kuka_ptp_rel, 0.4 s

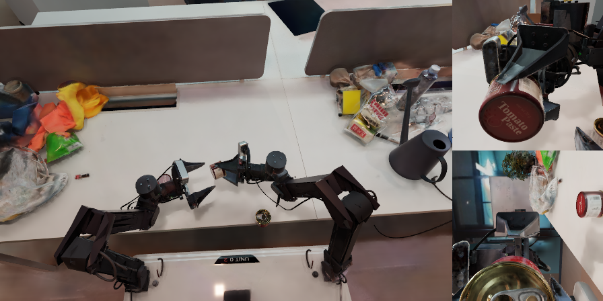R joints 33 104 42 63 -51 89, 298 36 159, 13 99 -1, -2 -1 -100, 52. L joints -17 87 19 67 52 2, 279 78 158, 36 -93 -1, -93 -36 2, 87. Camera -89 20 911, 52 -1 -85, -5 -100 -2

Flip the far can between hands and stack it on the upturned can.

R: GRIP(37.2)
L: PTP_REL {A1 -4.71, A2 3.79, A3 3.57, A4 0.24, A5 -4.80, A6 -0.05}
L: GRIP(85.6)
